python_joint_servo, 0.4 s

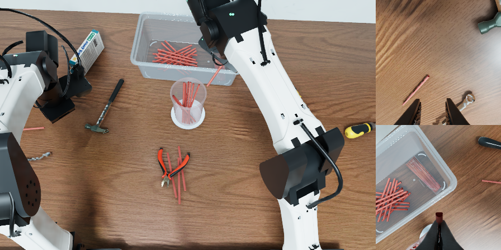R joints 29 126 137 -80 25 64, 460 -84 245, 48 -22 -85, -61 -78 -14, 3. L joints 6 105 80 -56 -13 57, 361 346 115, 12 25 -96, -71 -65 -26, 21. Camera 1 -2 858, 40 1 -91, 4 -100 0
right.servo_j([0.506, 2.207, 2.384, -1.400, 0.432, 1.110])
right.gripper.move(0.003)
left.servo_j([0.110, 1.833, 1.395, -0.978, -0.236, 0.997])
left.gripper.move(0.021)

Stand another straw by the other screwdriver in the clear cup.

right.servo_j([0.678, 2.303, 2.566, -1.371, 0.700, 0.975])
right.gripper.move(0.000)
left.servo_j([0.242, 1.982, 1.541, -1.014, -0.293, 1.585])
left.gripper.move(0.022)
